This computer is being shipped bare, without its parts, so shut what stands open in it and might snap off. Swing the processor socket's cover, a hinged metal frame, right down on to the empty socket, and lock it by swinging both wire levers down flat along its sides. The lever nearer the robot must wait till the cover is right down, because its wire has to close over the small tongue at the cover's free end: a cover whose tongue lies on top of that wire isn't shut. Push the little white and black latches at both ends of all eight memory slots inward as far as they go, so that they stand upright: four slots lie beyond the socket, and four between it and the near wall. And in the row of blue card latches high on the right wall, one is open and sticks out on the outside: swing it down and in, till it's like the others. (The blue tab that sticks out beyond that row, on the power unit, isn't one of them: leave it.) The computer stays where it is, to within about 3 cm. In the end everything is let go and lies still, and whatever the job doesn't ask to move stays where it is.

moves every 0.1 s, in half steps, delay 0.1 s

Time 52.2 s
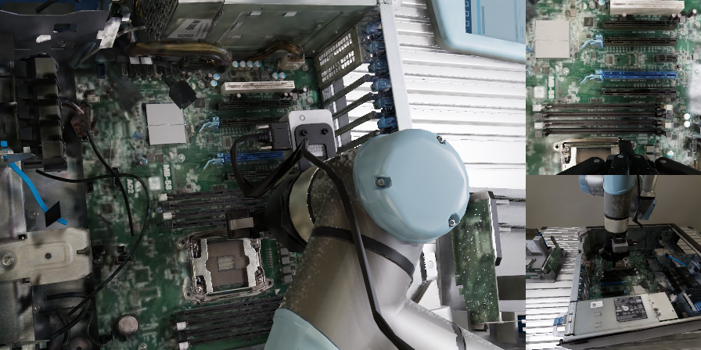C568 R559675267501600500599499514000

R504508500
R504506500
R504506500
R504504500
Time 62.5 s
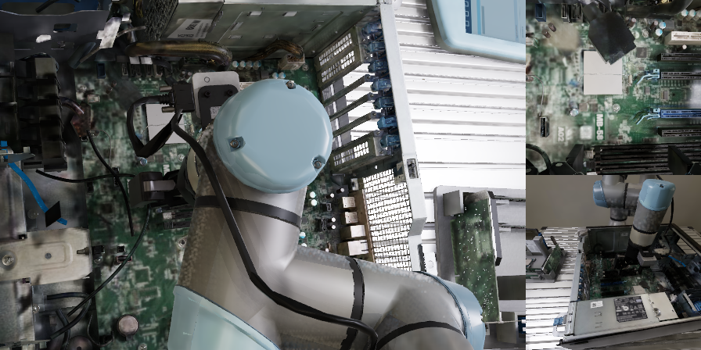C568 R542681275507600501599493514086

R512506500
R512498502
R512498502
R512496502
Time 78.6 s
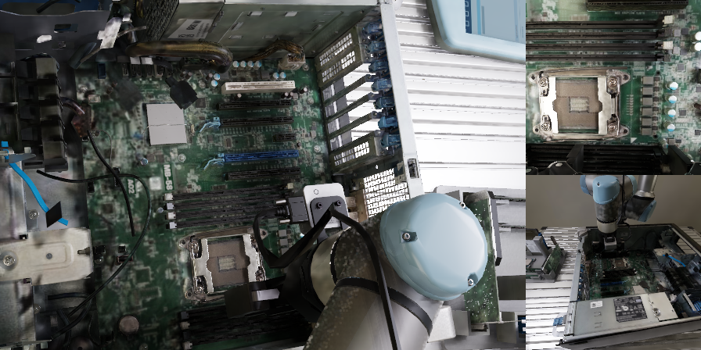C568 R565681247498599486599504514086

R490498496
R492500496
R504502498
R518502500
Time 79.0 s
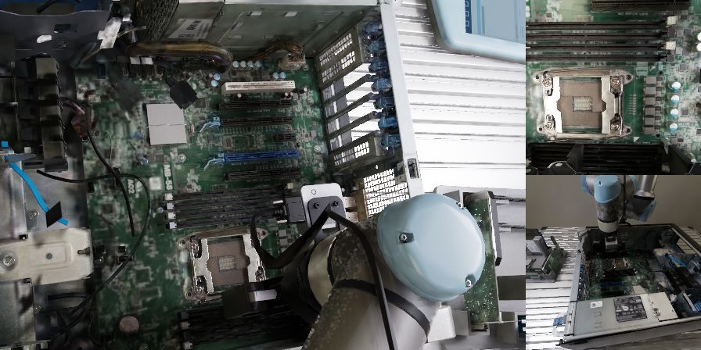C568 R564681247498599486599504514086

R518502500
R512502490492500498500
R502504476484500498500
R502506464476500496500
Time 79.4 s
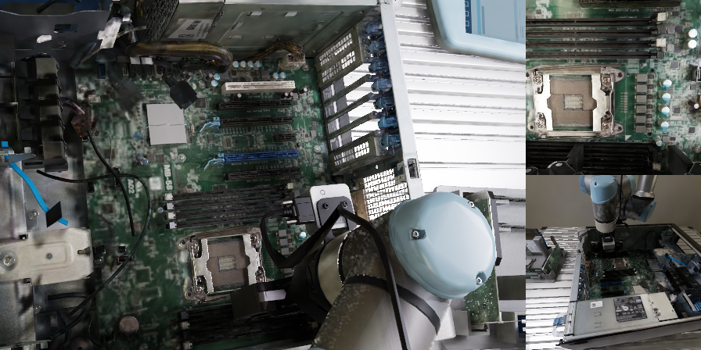C568 R567681246498599483599505514086

R502506470480500498500
R496504482488500498500
R490502494
R488498498
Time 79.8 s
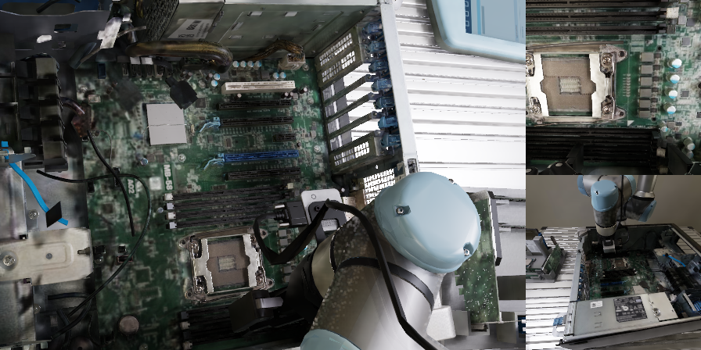C568 R567682241499596473599505514086

R490498498
R490496496
R488498496
R490498496
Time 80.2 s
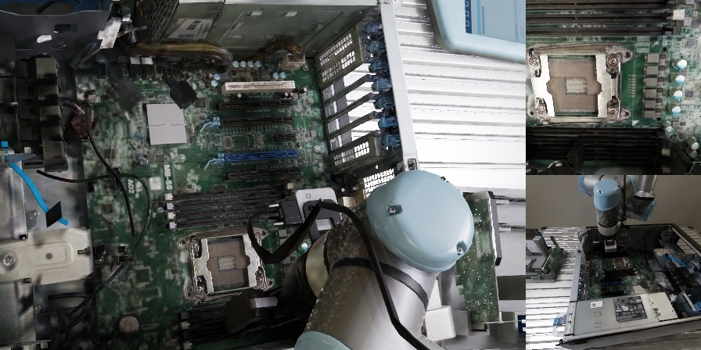C568 R566681241500596473599504513086

R492500496
R500500498
R508500498
R508484500
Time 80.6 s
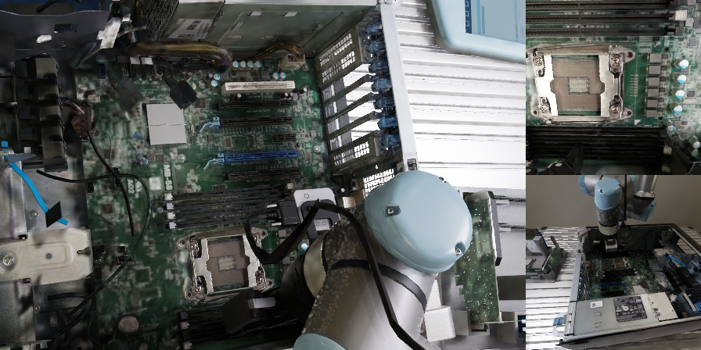C568 R565681241499596473599504514086

R504464500
R482428512502498494500
R462404524502498490500
R454384536502498490500
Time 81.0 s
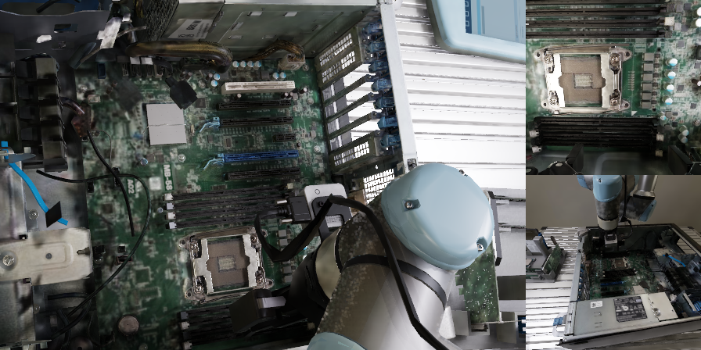C568 R564673242501596473599503514086

R458380536
R476422522
R488466510
hold
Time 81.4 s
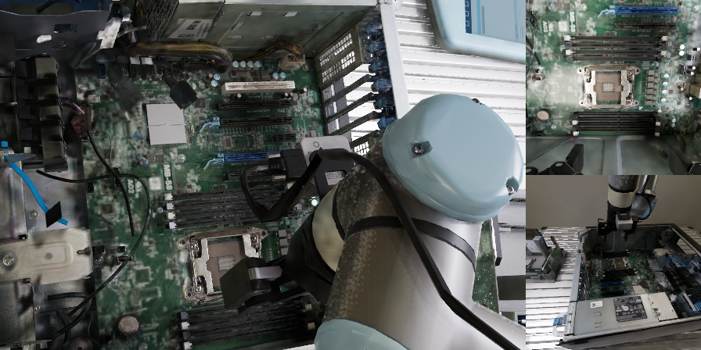C568 R558655248504597474599500515086

hold
hold
hold
hold
